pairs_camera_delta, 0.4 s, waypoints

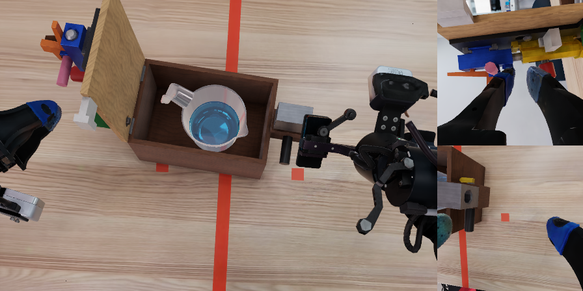R 162 -12 677, -15 -23 96, 98 12 18, 94. L -196 -44 617, 78 -57 26, -13 27 96, 14. Camera 819, 0 -24 -97

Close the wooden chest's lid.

R: position x=+0 y=+0 z=+0 grip=+1 | L: position x=+4 y=+12 z=-54 rotation rx=+1.0 ry=-4.6 rz=+15.1 grip=-14
